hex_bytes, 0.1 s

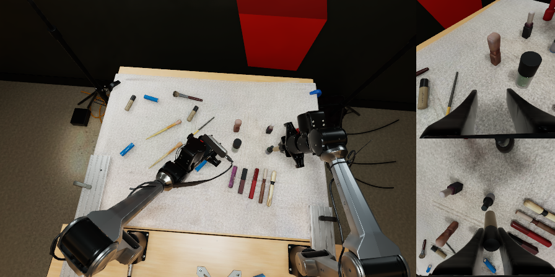R 264 757 250, -16 97 20, 23 23 -95, 17. L 29 810 288, 52 58 63, 72 11 -69, 36. Camera 904, 1 94 35, 100 -1 0

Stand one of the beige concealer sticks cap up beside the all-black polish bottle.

8A98097D181583F7FBFFF80A76883482072E7BBA09
